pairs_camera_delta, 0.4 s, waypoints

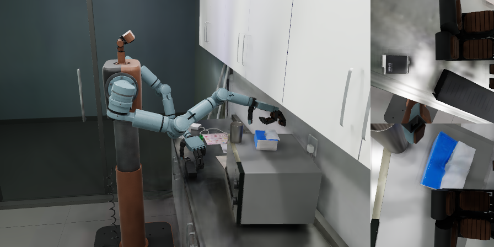R 384 3 1679, -22 92 34, -94 -29 17, 133, tips -77 -46 123, -120 -195 100, -96 -210 94, -14 -82 61, 5 -92 53. L 31 237 2121, -26 84 49, 78 48 -41, 124, tips -79 55 118, -109 194 101, -83 205 98, -12 82 61, 8 92 53. Camera 992, 0 -94 -34

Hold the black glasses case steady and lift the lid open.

R: position x=-69 y=-40 z=+27 rotation rx=+0.2 ry=-0.7 rz=-0.7 grip=+2 thumb thumb_x=+0 thumb_y=+0 thumb_z=+0 ring ring_x=+0 ring_y=+0 ring_z=+0 little little_x=+0 little_y=+0 little_z=+0 | L: position x=-2 y=+0 z=-1 rotation rx=+0.0 ry=+1.2 rz=+0.3 grip=+2 thumb thumb_x=+0 thumb_y=+1 thumb_z=+0 index index_x=+0 index_y=+0 index_z=+0 middle middle_x=+0 middle_y=+0 middle_z=+0 little little_x=+0 little_y=+0 little_z=+0
